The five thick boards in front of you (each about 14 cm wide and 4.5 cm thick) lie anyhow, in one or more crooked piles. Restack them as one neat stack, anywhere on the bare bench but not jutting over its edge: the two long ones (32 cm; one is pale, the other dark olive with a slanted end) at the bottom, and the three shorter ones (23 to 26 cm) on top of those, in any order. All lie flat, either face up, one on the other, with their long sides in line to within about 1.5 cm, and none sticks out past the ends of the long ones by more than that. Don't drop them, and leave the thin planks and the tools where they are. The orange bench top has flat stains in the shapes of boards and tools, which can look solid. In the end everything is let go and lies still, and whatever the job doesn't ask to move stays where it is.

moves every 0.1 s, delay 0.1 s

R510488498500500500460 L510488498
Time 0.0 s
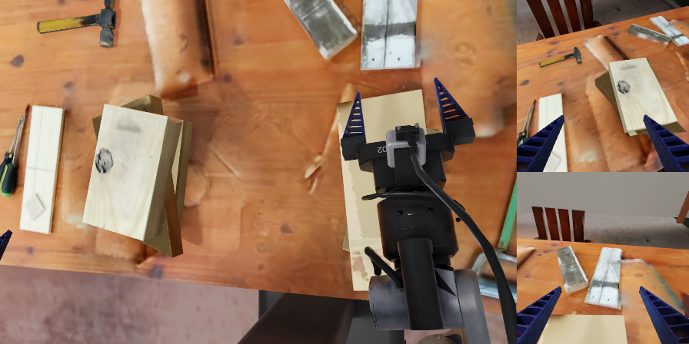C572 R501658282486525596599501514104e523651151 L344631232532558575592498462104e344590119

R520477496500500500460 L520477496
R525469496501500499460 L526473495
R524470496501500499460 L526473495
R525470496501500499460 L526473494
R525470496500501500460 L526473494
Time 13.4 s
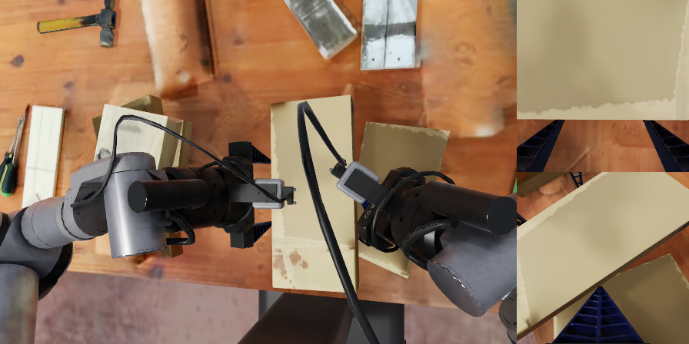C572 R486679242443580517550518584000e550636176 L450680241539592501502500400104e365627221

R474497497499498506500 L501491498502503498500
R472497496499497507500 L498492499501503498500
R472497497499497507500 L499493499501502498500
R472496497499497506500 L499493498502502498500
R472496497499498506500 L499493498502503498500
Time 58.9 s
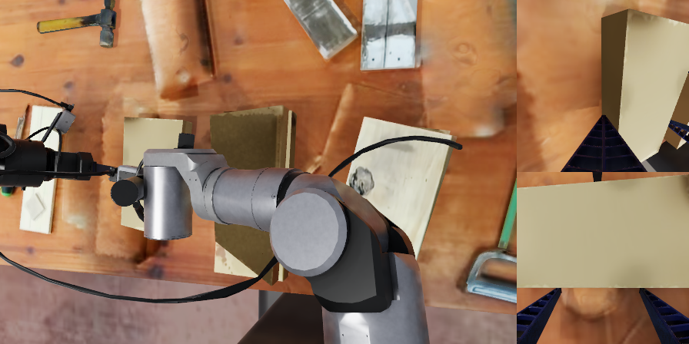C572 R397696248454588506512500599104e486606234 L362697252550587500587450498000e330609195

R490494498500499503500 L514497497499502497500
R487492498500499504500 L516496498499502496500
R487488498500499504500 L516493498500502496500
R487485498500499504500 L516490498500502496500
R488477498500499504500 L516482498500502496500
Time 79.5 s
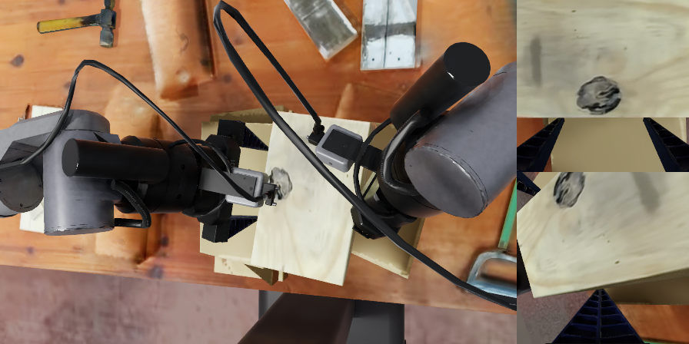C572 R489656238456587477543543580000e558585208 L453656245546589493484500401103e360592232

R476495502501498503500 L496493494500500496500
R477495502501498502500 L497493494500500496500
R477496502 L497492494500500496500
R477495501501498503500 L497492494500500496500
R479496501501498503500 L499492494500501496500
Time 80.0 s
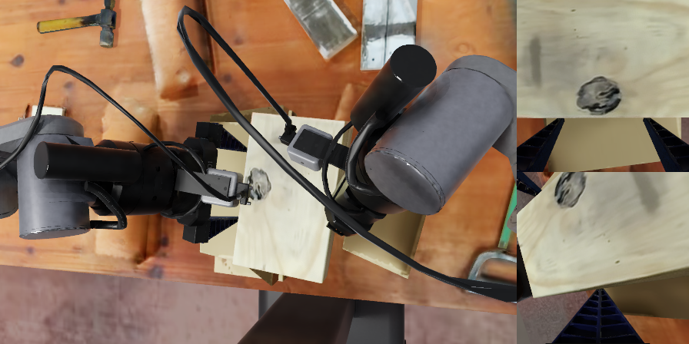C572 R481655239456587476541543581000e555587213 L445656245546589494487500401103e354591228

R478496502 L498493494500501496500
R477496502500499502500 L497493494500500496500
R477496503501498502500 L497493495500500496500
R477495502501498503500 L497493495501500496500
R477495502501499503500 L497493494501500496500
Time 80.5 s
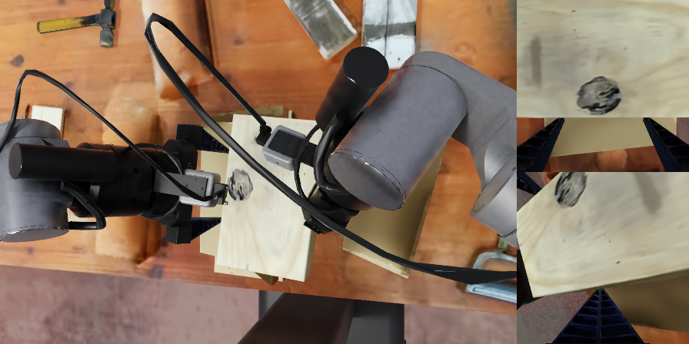C572 R475655239457587475538543582000e551589217 L438656245546589495489500401103e348590223

R477496502 L497494494500500496500
R477496502501499503500 L497494495500500497500
R478496502501498503500 L498494495500500497500
R477496502500498502500 L497494495500500496500
R477496502 L497494495500500496500
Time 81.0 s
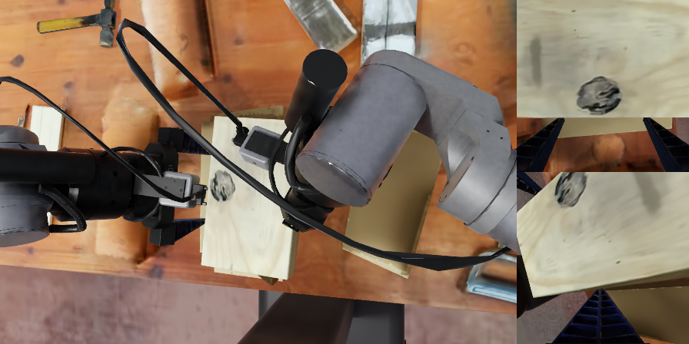C572 R468655239458587474536543583000e546590222 L431656244546589496491500400103e342588219

R477496502 L497494495501500496500
R477496502501499503500 L497494495501500496500
R477496502501498503500 L497495495500500496500
R477496502501498503500 L497495495500500497500
R477496502501499503500 L497495495500500497500
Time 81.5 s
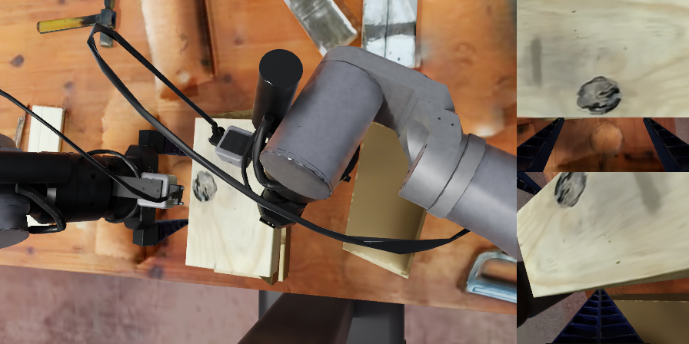C572 R460655240458587473534543584000e540591226 L423656244546589497494500400103e337586213

R479496501 L499495495501500496500
R481499501 L502498496501500496500
R482502501500499502500 L503500496500501497500
R485505501 L506504496500501497500
R487507502501499503500 L508508496500501496500
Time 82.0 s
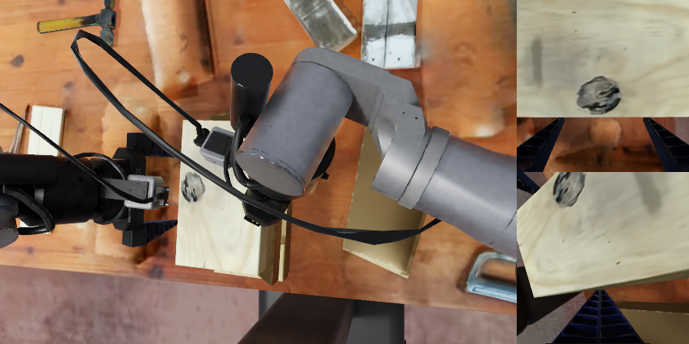C572 R455657240459587472533543584000e536593229 L418657243546589498495501400103e334585209

R488506501501500504500 L509507496500501496500
R489505501501501504500 L510505496500501497500
R489502502501500503500 L511503497500501497500
R490501501 L511502495499501497500
R492499501 L510500496499501497500
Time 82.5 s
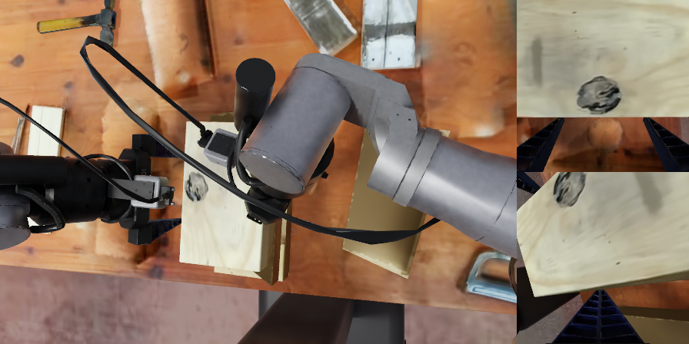C572 R454662240459587472533543584000e535595229 L418662243546589499495501400103e334587208

R494499501 L509499496499501497500
R495500501501501501500 L507499496
R497500500 L506500497500500498500
R498501500500500500500 L504501497
R500501500 L502501497499500500500
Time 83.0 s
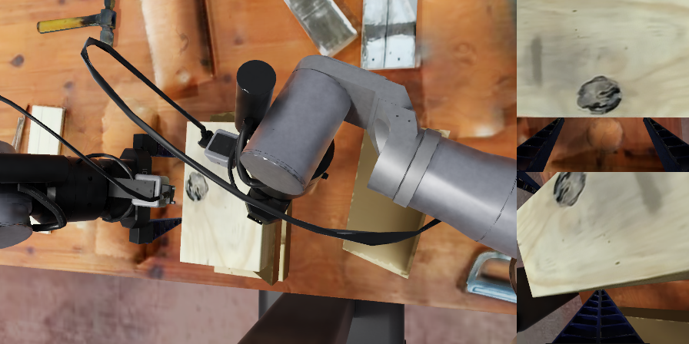C572 R454663240459587472533543584000e536595229 L417663244547588499495501400103e334587208

R503500499 L499499496
R507498499 L495498497
R510493498 L491493499
R511489498 L490489500
R509481499 L491481501
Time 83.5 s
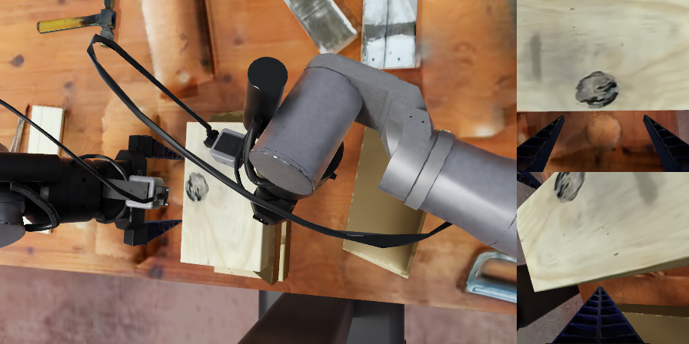C572 R457661240458586472533543584000e537594228 L415661243547588498495500400103e333585207

R507475499 L493475501
R504471500 L496471502
R503471500 L498470501
R517472500 L515471501
R532474499 L531473501
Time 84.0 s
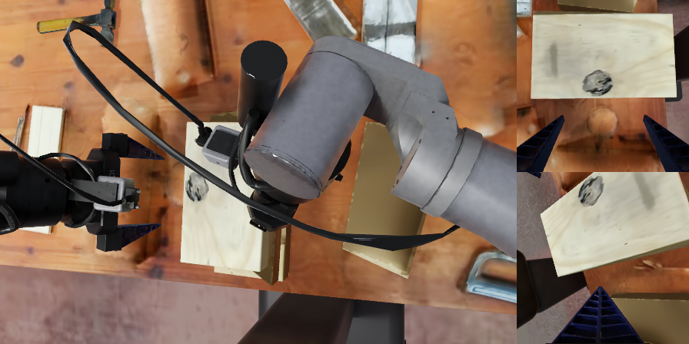C572 R459649239458586471533544584000e540588227 L413650242547588497495500400103e332580204

R538475499 L539473499
R537475498 L538473499
R538475499 L537473500
R538475500 L537473500
R538474500 L538473500
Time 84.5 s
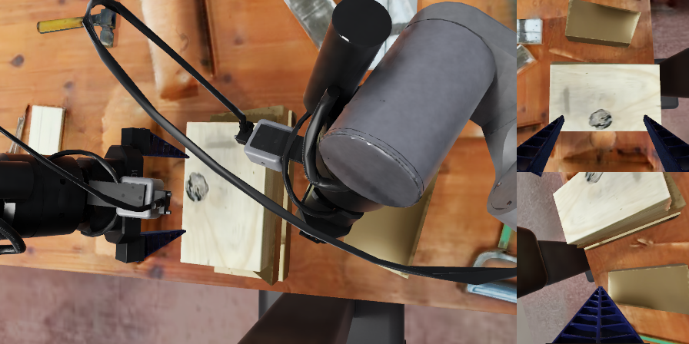C572 R479635239459586471532543584000e550580217 L433635242547588497495499400103e343578218

R537474500 L538474499
R522485500 L522484500
R507495501e502492495 L506495500
R500500499e500494499
hold
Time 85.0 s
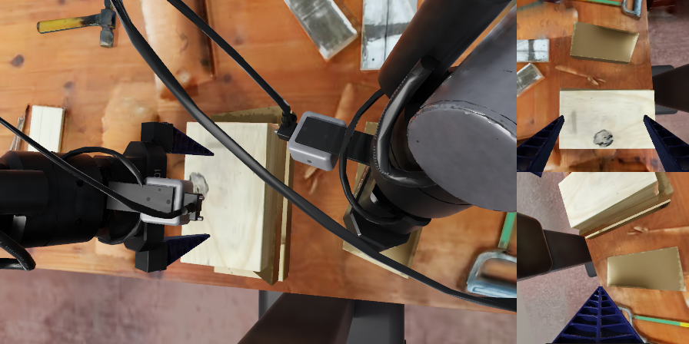C572 R491627239458586472533543584000e555575211 L444627242547588498495500400103e353575226

hold
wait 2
R502505501498501500500e500502501
R505519505492506503500e501509502
R511538509485512507500e502518502
R521557510481518508500e504526500
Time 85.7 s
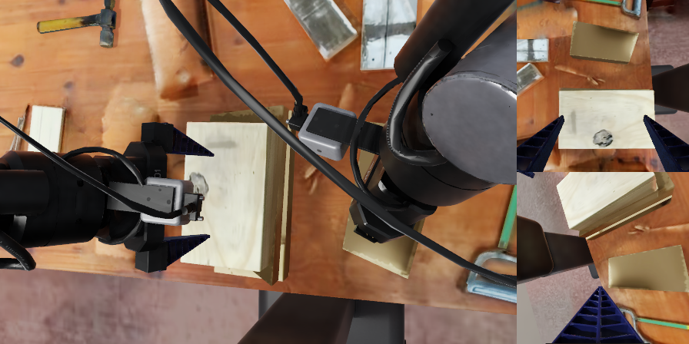C572 R492632240454583468535550579000e555577211 L444627242547588498495500400103e353575226

R533574508480523507500e505531498
R545585500482526503500e505533495
R555588490484525498500e506533492
R557580481487521495500e504529492
R550564478490516493500e503523492
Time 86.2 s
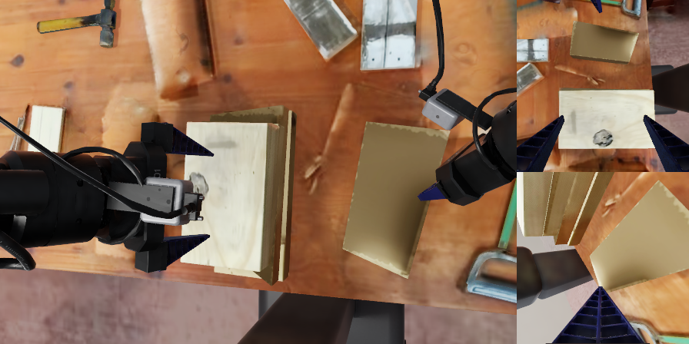C572 R512670240436569467555572542000e557592210 L444627242547588498495500400103e353575226

R534540483494510495500e502514494
R514516493498504498500e501505497
R504504499
hold
hold
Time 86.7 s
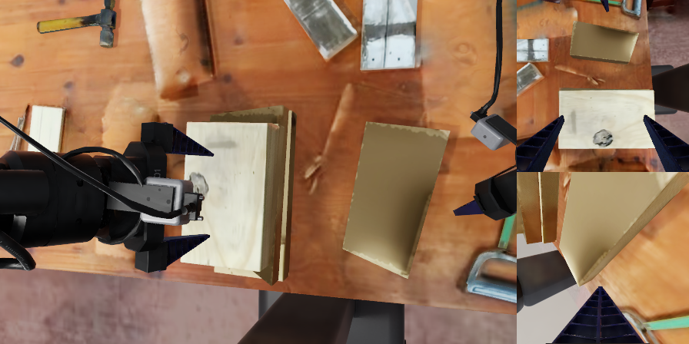C572 R523684235436570470564571530000e558598208 L444627242547588498495500400103e353575226

hold
L504503501e502502502
L514513505499501500500e512507509
L528526510497501500500e525513517
L538540513495500501500e537518522
L543554512495501503500e548522522
L545565508497502506500e555525520
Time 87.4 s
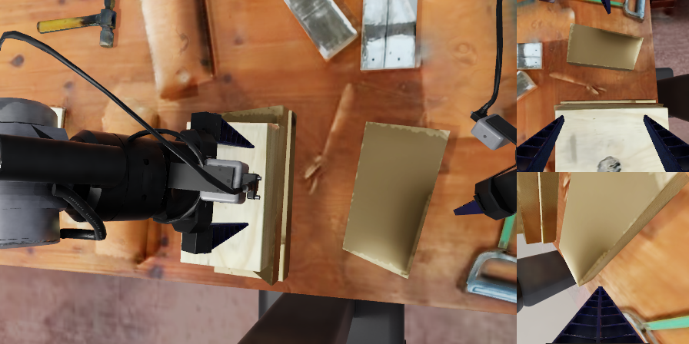C572 R523684235436571470564571530000e558598208 L457640246546589493494496400103e365581232

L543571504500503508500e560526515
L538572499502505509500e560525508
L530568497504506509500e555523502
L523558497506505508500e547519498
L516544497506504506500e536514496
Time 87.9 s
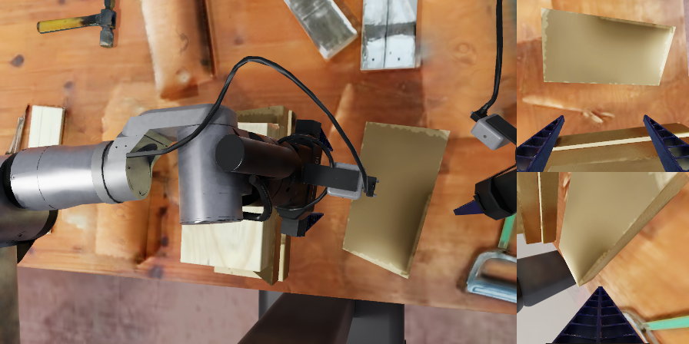C572 R523684235436571470564571530000e558598208 L476675246532594492485497401103e392594239

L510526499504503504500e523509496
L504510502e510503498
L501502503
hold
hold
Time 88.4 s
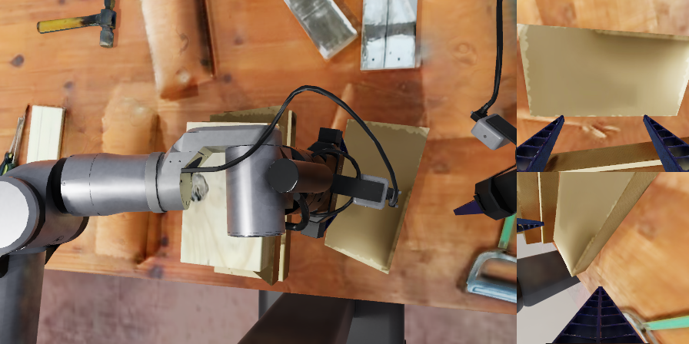C572 R523684235436571470564571530000e558598208 L479684245527596495482500402103e401597238

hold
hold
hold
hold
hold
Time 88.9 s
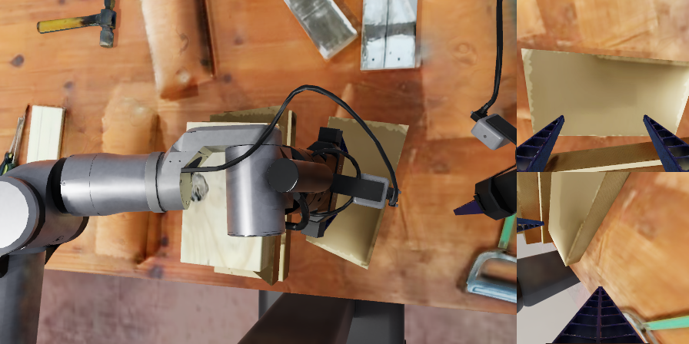C572 R523684235436571470564571530000e558598208 L479684245527596495482500402103e402597238

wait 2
R499502500 L494500501501500504500
R499504500 L488501502501500508500
R499505500 L486502503502500509500
R499505499 L485503504502501509500
R499504499 L490502502501501507500
R499504499 L490502502501500508500
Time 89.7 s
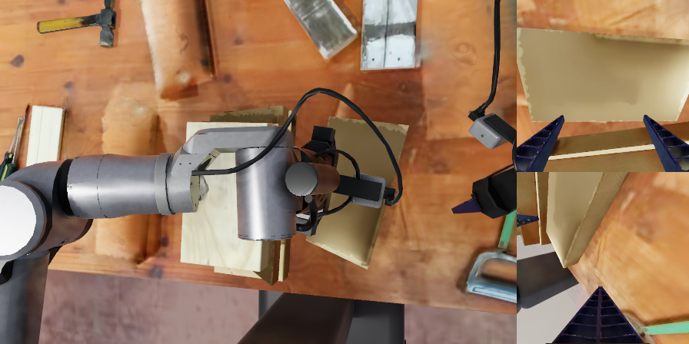C572 R523686236436571470564571530000e557599208 L474685246514599497481500402103e406595237

R499505499 L487503503502500510500
R499505499 L486504504503500511500
R499505499 L486504503503499511500
R499507499 L489507502502499509500
R499508499 L491511503501500507500
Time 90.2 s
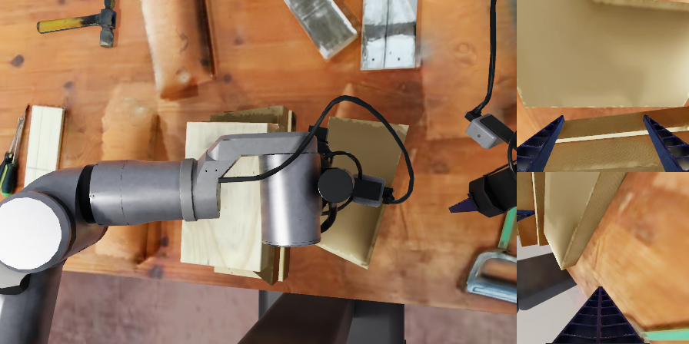C572 R522688236436571470564571530000e557600209 L468687247498600501481500402103e412594235

R499506499 L493509502501500504500
R499505499 L496511500
R499506499 L498514499
R499506499 L499512498
R499506499 L502508499
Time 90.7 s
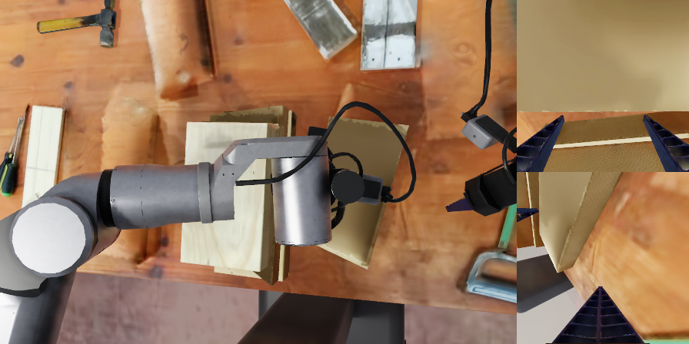C572 R521691236436571470564571530000e555602210 L465693248492600502481500402103e416597234

R498506499 L505508499
R498506499 L508507498499500498500
R498506499 L511504497498500496500
R498505499 L515502495498500493500
R499503499 L516501494498500491500
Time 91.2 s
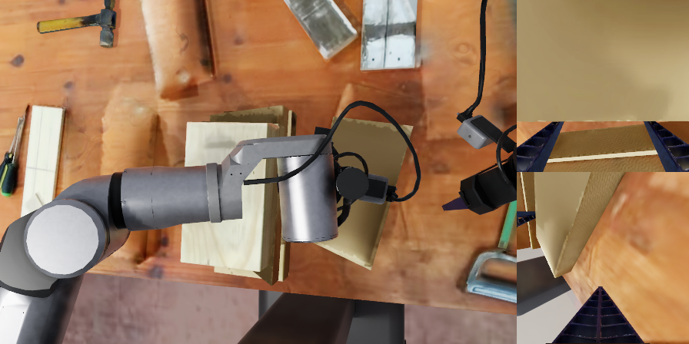C572 R520694236436571470564571530000e554604210 L469696248495600501481500402103e417600233

R499502499 L513501494498500492500
R499502499 L513501493498500493500
R499502499 L512501493498501493500
R500502498 L510500493498501494500
R500502498 L509500493498501494500
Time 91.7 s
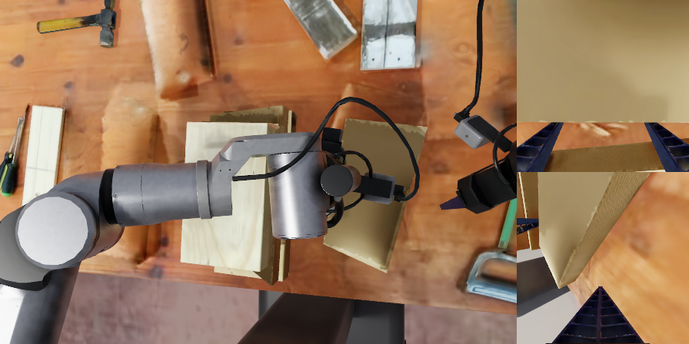C572 R519694236436571470564571530000e554605211 L475696247508600500482501402103e413601234

R500501499 L510500493498501494500
R499501499 L508500494498501495500
L508500494498501495500
L507500494498501496500
L505500494499501497500
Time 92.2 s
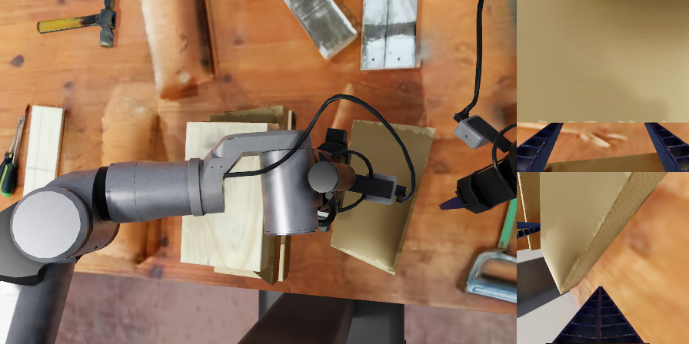C572 R519695236436571470564571530000e554605211 L478696247516599498482501402103e410602235

L505499495499501497500
R499501499 L506499495499501497500
L506500495498501497500
L506500494498501497500
L505500495499500497500
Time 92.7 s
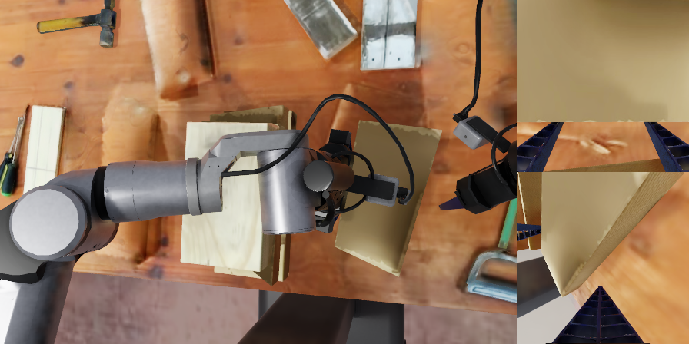C572 R519695236436571470564571530000e554605211 L480696246520598497481501402103e409603235

R500501500 L505499497499500497500
L504499495499500497500
L505499495499500497500
R500500500 L505499495499501497500
L504499495
